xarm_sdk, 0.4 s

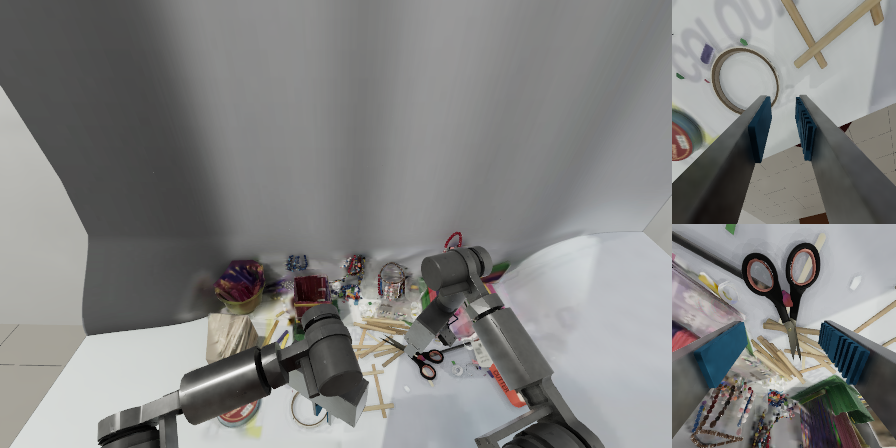R 458 -185 63, 12 12 -98, -72 70 0, 66. L 305 26 62, -1 1 -100, -50 -86 0, 21. Base. Camera 57 2 733, 77 1 -63, 1 -100 0
right.set_servo_cartesian([458.4, -185.2, 62.8, -179.9, 10.1, -134.3])
right.set_gripper_position(754)
left.set_servo_cartesian([305.2, 26.3, 62.4, -179.9, 0.5, -30.3])
left.set_gripper_position(246)
base.move(0.0, 0.0, 0.0)

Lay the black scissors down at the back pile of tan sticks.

right.set_servo_cartesian([455.2, -181.0, 46.7, -180.1, 9.5, -133.6])
right.set_gripper_position(507)
left.set_servo_cartesian([305.4, 26.1, 62.5, -179.9, 0.5, -30.3])
left.set_gripper_position(245)
